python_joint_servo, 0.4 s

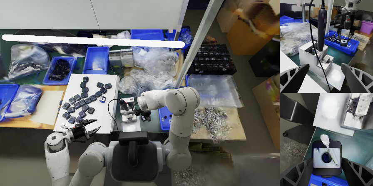R joints 53 -87 -64 -119 84 14 33, 277 -81 183, -13 1 -99, 94 31 -12, 44. L joints 148 -58 -151 -127 -43 19 -80, 214 263 281, 45 -82 -35, -84 -52 14, 58. Camera -21 -28 1197, 45 -1 -89, -5 -100 -1
right.servo_j([0.926, -1.516, -1.124, -2.085, 1.462, 0.239, 0.574])
right.gripper.move(0.044)
left.servo_j([2.578, -1.010, -2.641, -2.210, -0.749, 0.336, -1.398])
left.gripper.move(0.058)

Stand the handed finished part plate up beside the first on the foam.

right.servo_j([0.766, -1.709, -0.807, -2.109, 1.761, 0.463, 0.331])
right.gripper.move(0.030)
